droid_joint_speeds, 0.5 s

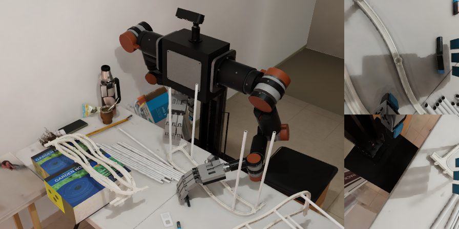R joints 80 -97 -16 88 -77 -79 -103, 43 -25 101, -23 -8 -97, -97 8 22, 142, tips -102 -34 149, -166 -203 125, -134 -219 125, -105 -236 124. L joints -59 -87 -117 110 -95 -62 -88, 320 334 42, -11 7 -99, 98 -13 -12, 142, tips -104 37 147, -156 203 128, -125 219 127, -94 233 127. Camera 1417 1106 1380, -62 -55 -56, -67 75 0

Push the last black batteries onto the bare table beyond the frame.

[0.00, 0.00, 0.00, 0.00, 0.00, 0.00, 0.00, 0.00, 0.000, 0.000, 0.000, 0.000, 0.000, 0.000, 0.000, 0.000, 0.000, 0.000, 0.000, 0.000, -0.17, 0.00, 0.09, -0.02, 0.01, -0.06, -0.04, 0.02, 0.000, 0.000, 0.000, 0.000, 0.000, 0.000, 0.000, 0.000, 0.000, 0.000, 0.000, 0.000]
